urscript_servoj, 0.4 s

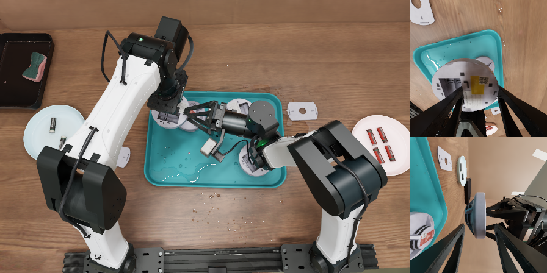R joints 27 119 45 73 -46 -98, 353 73 149, 27 96 -1, -12 4 99, 51. L joints -20 113 104 -73 -1 -94, 386 115 164, 13 -4 -99, 95 -27 13, 53. Camera 63 35 809, 33 0 -94, -3 -100 -1
servoj([0.4799, 2.0839, 0.7924, 1.2729, -0.8101, -1.7130]) # right
rq_move(116) # right
servoj([-0.3499, 1.9727, 1.8090, -1.2728, -0.0119, -1.6386]) # left
rq_move(110) # left

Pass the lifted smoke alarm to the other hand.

servoj([0.4907, 2.0930, 0.8073, 1.2559, -0.7941, -1.7177]) # right
rq_move(118) # right
servoj([-0.3559, 1.9735, 1.8103, -1.2741, -0.0111, -1.6358]) # left
rq_move(221) # left
